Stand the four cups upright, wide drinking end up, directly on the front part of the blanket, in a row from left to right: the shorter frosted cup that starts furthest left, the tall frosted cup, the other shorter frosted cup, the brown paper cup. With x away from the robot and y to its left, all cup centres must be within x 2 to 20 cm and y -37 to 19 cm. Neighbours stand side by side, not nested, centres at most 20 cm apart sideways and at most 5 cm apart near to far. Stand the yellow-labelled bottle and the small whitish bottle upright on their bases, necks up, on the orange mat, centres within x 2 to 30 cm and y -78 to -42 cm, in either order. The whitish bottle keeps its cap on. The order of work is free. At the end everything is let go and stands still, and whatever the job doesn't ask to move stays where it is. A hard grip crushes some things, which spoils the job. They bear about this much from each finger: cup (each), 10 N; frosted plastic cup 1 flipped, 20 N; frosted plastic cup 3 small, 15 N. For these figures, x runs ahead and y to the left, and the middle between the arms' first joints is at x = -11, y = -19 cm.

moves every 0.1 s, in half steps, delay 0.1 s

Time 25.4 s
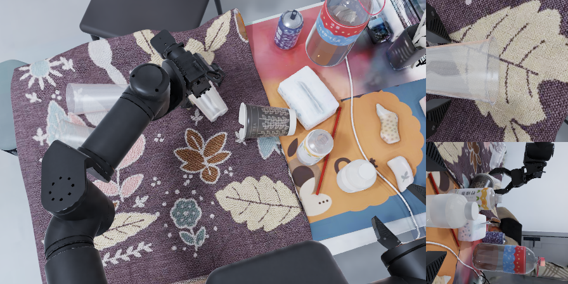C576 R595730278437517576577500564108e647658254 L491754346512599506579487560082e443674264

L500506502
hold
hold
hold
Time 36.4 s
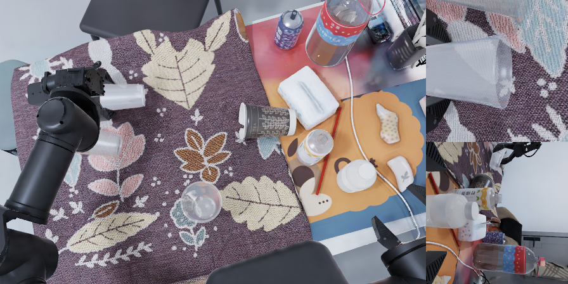C576 R595730278437517576577500564108e647658254 L429754343516597518491483598072e416682243

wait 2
L499480498500500500507
L499460498
L494434500
L494422500
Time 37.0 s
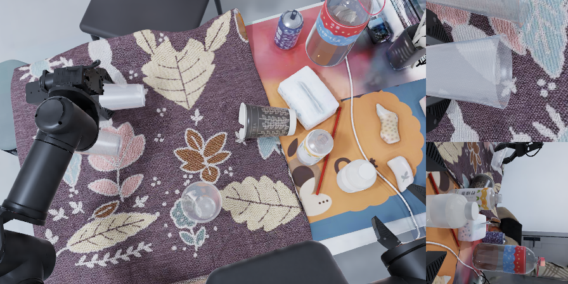C576 R595730278437517576577500564108e647658254 L430750342516597517491484598072e414681243

L494428500
L496440501
L496466501
L498484501
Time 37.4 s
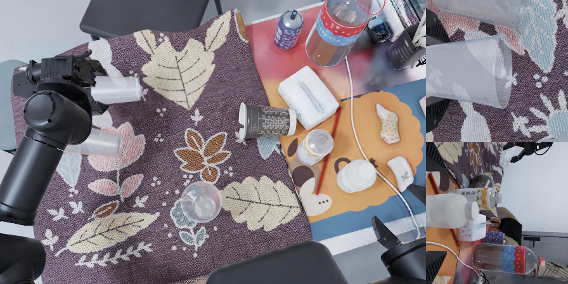C576 R595730278437517576577500564108e647658254 L429738341516597518491483598072e412677243

L498496500
L498496500
L498496500
L498496500
L498496501
L498498500
hold
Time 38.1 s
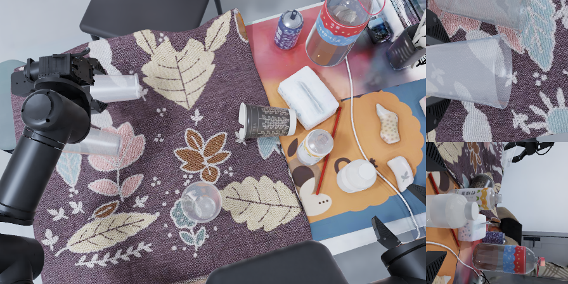C576 R595730278437517576577500564108e647658254 L429737342516597518491483598072e411677242

hold
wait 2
L505498489504506507500
L509496480511514515500
L520496460518524525500
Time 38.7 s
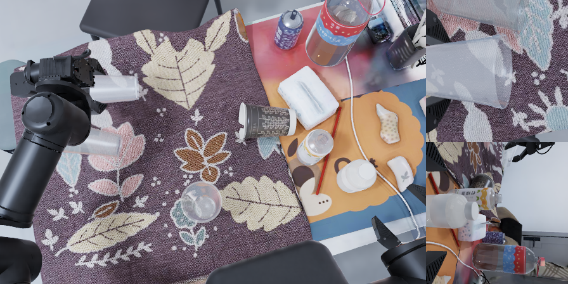C576 R595730278437517576577500564108e647658254 L429736340513597520494480598072e410677240

L526494445523530533500
L539490427526534537500
L543486420527538540500e456486427
L549488411527540540500e462484429
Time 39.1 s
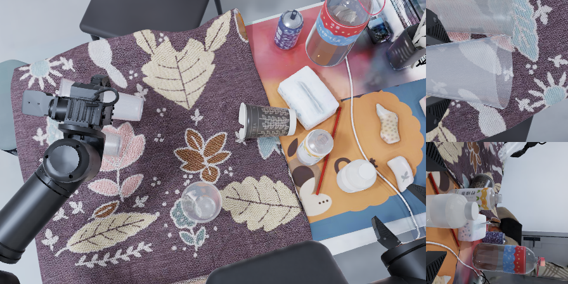C576 R595730278437517576577500564108e647658254 L432733330495593537520465591072e402677227

L545486410527538542500
L550488407525536539500
L551492404523536539500
L547496403522534536500
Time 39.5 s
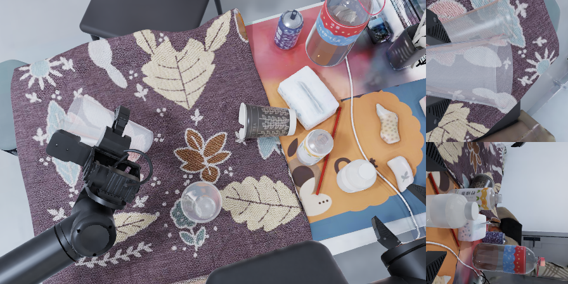C576 R595730278437517576577500564108e647658254 L440727314480577560554458573072e396675213

L548502401520534536500
L546504400520532536500
L546508400518532535500
L546514398518530535500
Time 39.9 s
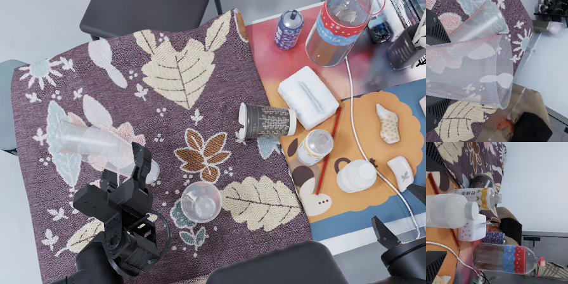C576 R595730278437517576577500564108e647658254 L448723296477557579580465549072e394676200

L546516398519530538500e505506429
L543528404518528535500e508506436
L535530412516526533500
L528536429512522528500
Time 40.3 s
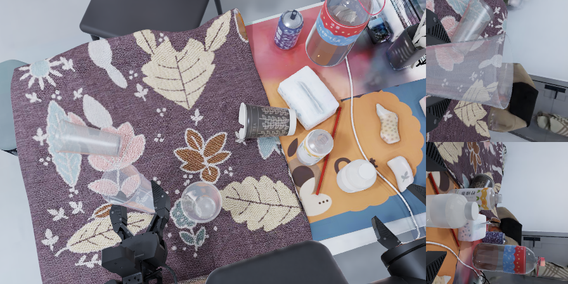C576 R595730278437517576577500564108e647658254 L457723278482536592595482526072e395677188

L523540440510520525500
L518538459510516519500
L514542470507512514500
L510534484504506509500
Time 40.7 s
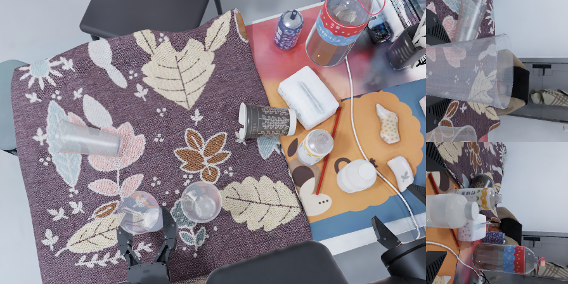C576 R595730278437517576577500564108e647658254 L461729268489525596599496512072e396678184

L504532491
L505520495
L503516497e505506489
L503508497e503504486
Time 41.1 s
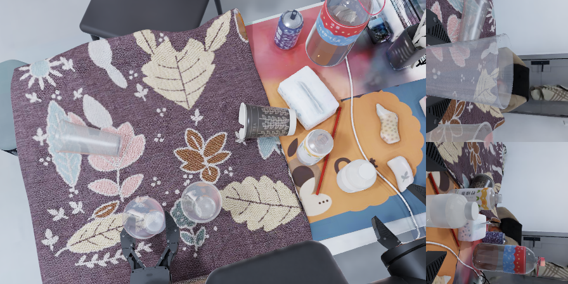C576 R595730278437517576577500564108e647658254 L462734267490524597599499511072e397681185

hold
hold
hold
hold
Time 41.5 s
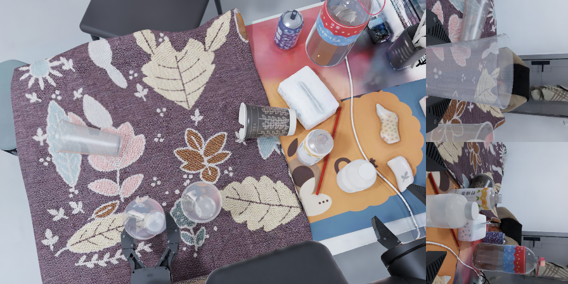C576 R595730278437517576577500564108e647658254 L462735267490524597599499511072e398682184

L502502499500502500536
L500502498500502500536
L499500496500500500531
L501498494500500500515
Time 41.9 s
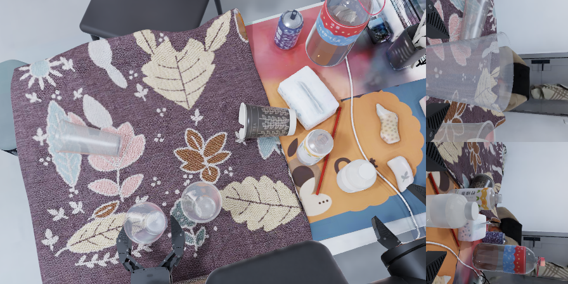C576 R595730278437517576577500564108e647658254 L462735267490524597599499510098e398682183

L502488476
L502478459500498500500
L475484434492494498500
L451488418485492494500
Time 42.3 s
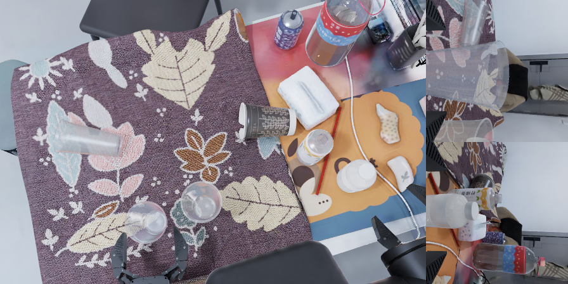C576 R595730278437517576577500564108e647658254 L461732261489524596599499512108e397678181

L412510433475484492500
L387526457468478488500
L385530492467472483500
L395528515468466480500
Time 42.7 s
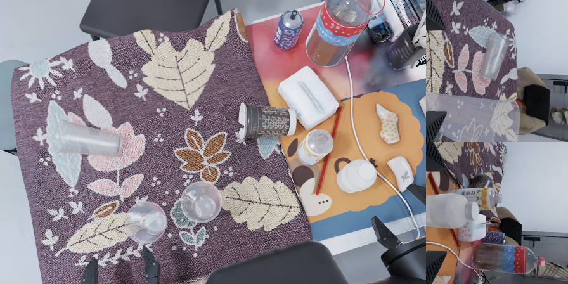C576 R595730278437517576577500564108e647658254 L442736249479544588597496525108e393663175

L421514544475466475500
L434506558478466474500
L454498569480468474500
L465492576482470473500
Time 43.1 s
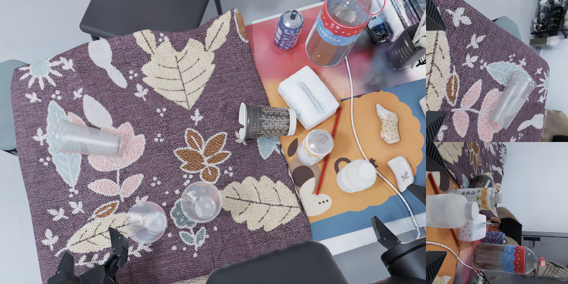C576 R595730278437517576577500564108e647658254 L425743255468567567585488552108e392653174

L477484585486472472500
L478480589488472474500e492510531
L484476595488472472500
L486476597487472470500
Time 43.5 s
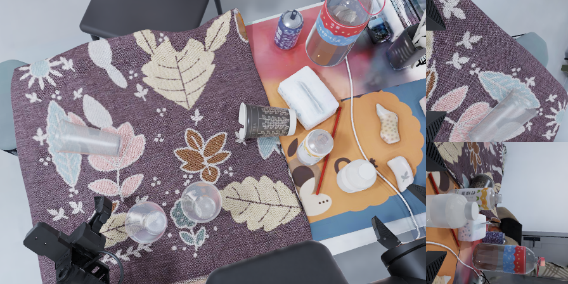C576 R595730278437517576577500564108e647658254 L419744269471583548567482572108e391653178

L486470606487470468500
L486464614488468466500
L487460618486466464500
L487458618485466461500
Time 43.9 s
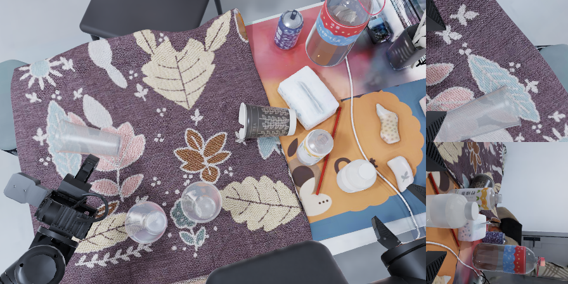C576 R595730278437517576577500564108e647658254 L419741286485595529544480588108e391662190

L490460607486470464500
L491462595487472468500
L493472570492480475500
L495476554496486483500
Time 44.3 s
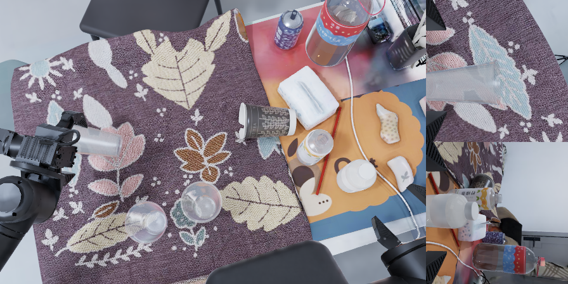C576 R595730278437517576577500564108e647658254 L418735305505599516520483596108e393671207

L494488525498492491500
L499492512
L499496504
L499496504
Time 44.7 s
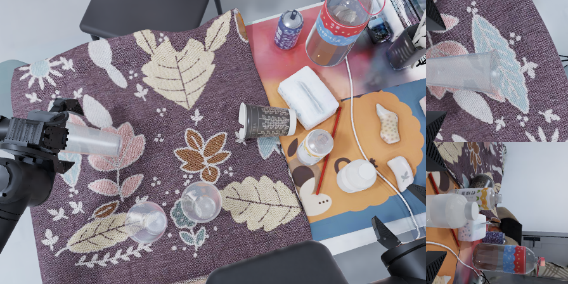C576 R595730278437517576577500564108e647658254 L417734309510598515515484598108e395673212

L499496504
hold
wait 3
L501526504500500500481
L502550509500502500481
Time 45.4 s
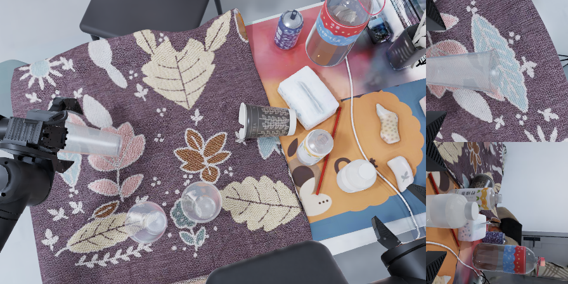C576 R595730278437517576577500564108e647658254 L417734310510598516515483597107e395673213

L505574505496502501484
L507582506496500501491
L509572504
L506562500
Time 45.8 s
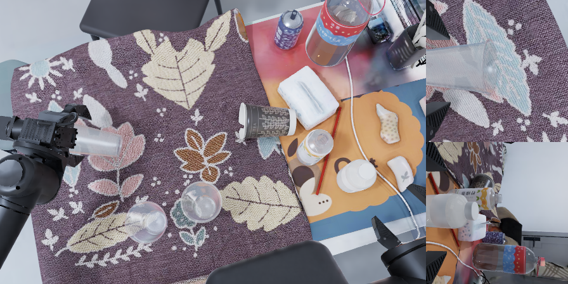C576 R595730278437517576577500564108e647658254 L418746313510598516515483597089e397677215

L502544500
L503536497
L500520498
L501510496
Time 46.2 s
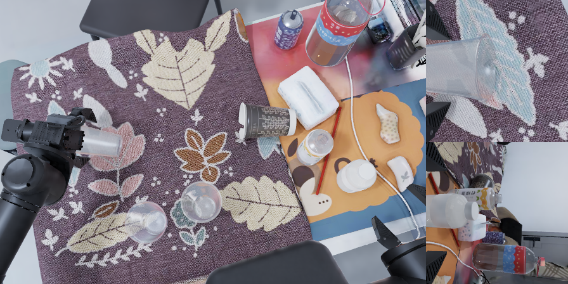C576 R595730278437517576577500564108e647658254 L419753313510598515515483597089e399680216

L501504496
L501504496
L501504496
L501504496
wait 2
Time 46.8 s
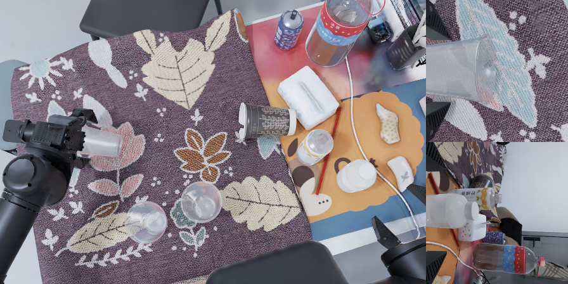C576 R595730278437517576577500564108e647658254 L419754313510598515515484597089e399680216

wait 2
L500500500500500500478
L500500500500500500478
L498500500500500500481
L500500500500500500491
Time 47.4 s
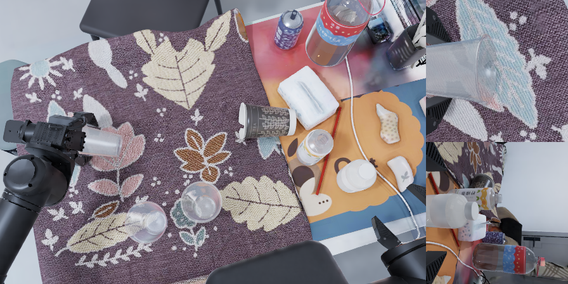C576 R595730278437517576577500564108e647658254 L419754313510598515515484597073e399680216

hold
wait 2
L498480500500500500506
L498460500
L497434503
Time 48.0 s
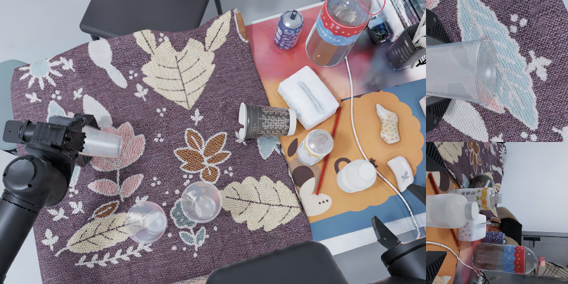C576 R595730278437517576577500564108e647658254 L419753312510599514516485598071e398679216

L497422505
L497428505
L497438503
L500464502
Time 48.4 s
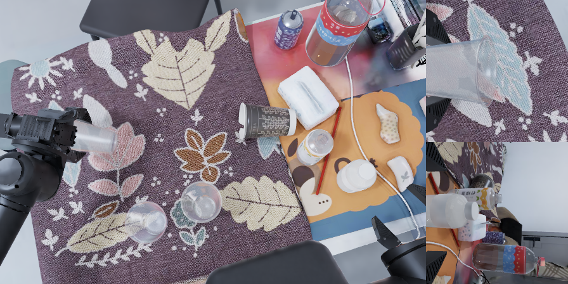C576 R595730278437517576577500564108e647658254 L419740312510599514515485598071e397676215

L499482506
L500496502
L500496502
L500496502
L500496502
L500496502
hold
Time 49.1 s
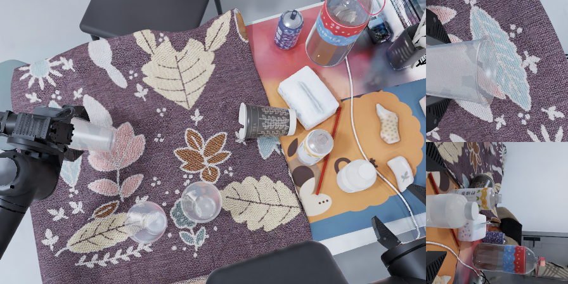C576 R595730278437517576577500564108e647658254 L419737312510598515515484598071e396675215

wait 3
L501498486506504508500
L501496471513508516500
L506496452519516523500
L508494442523522531500
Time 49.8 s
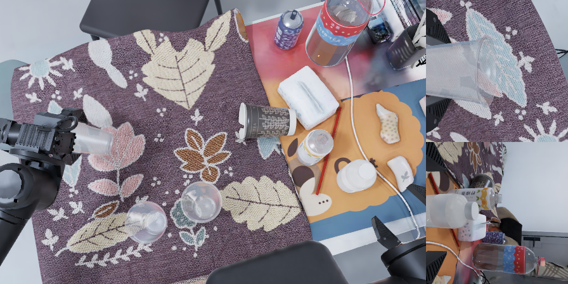C576 R595730278437517576577500564108e647658254 L417735309503598522520478595071e394672209

L510492436528526538500
L512492435530528538500
L515494434528528538500
L512496435526526537500
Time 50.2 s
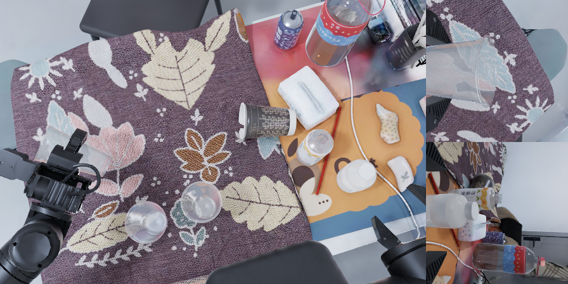C576 R595730278437517576577500564108e647658254 L416731299481587545544467583071e391664193

L516500436524526535500
L516502436524526535500
L517506434522524534500
L517510432519524532500
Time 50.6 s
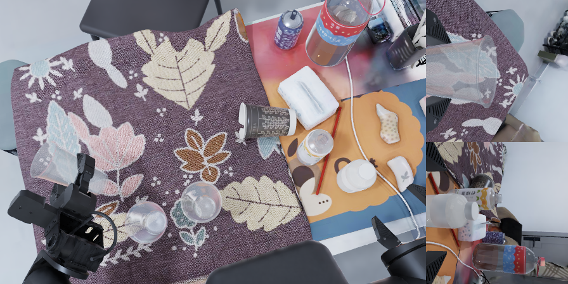C576 R595730278437517576577500564108e647658254 L418726290469567568568466565071e391657182

L519512431519524532500
L518514428520524534500
L524522421518526533500
L526524420518528533500
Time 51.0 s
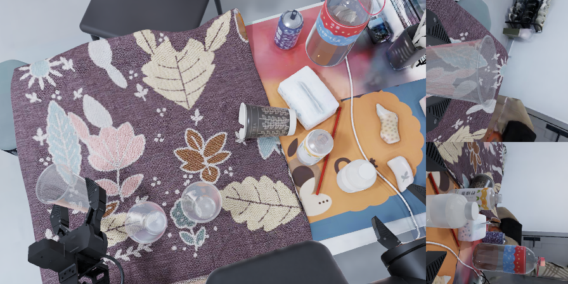C576 R595730278437517576577500564108e647658254 L422724278469544584586476544071e392656177

L528528422517526531500
L529534427516524529500
L528538439515522522500
L523542450512520517500
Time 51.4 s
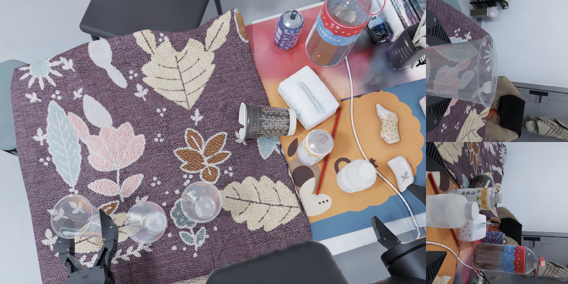C576 R595730278437517576577500564108e647658254 L428727264479524595597491524071e393661176

L515540465509516515500
L510540476506512510500
L507534487503506505500
L504530491
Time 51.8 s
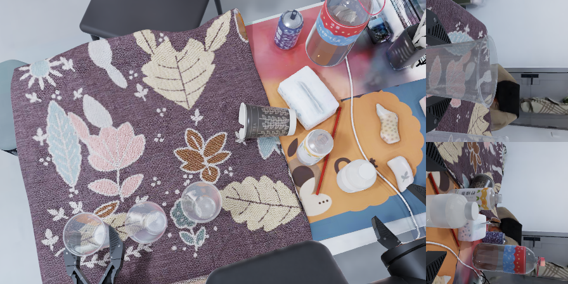C576 R595730278437517576577500564108e647658254 L431734258487516598599498514071e394669177

L503520495
L503514495
L505508497
L505506497
